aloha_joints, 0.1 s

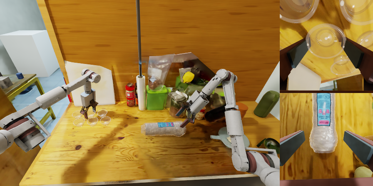R joints 152 -82 -88 -65 36 126 -77, 631 -231 89, 0 45 -89, 100 2 0, 77. L joints -153 -87 144 -48 -37 95 86, 778 311 15, 8 15 -99, -88 48 0, 64. Torso joints 429. Base. Camera 109 0 623, 83 -2 -55, -2 -100 0
[-2.663, -1.512, 2.505, -0.832, -0.651, 1.652, 1.493, 0.81, 2.661, -1.437, -1.536, -1.135, 0.632, 2.199, -1.336, 0.98, 0.429, 0.000, 0.000, 0.000]

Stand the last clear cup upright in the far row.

[-2.663, -1.512, 2.505, -0.832, -0.651, 1.652, 1.493, 1.00, 2.661, -1.437, -1.536, -1.135, 0.632, 2.199, -1.336, 1.00, 0.429, 0.000, 0.000, 0.000]
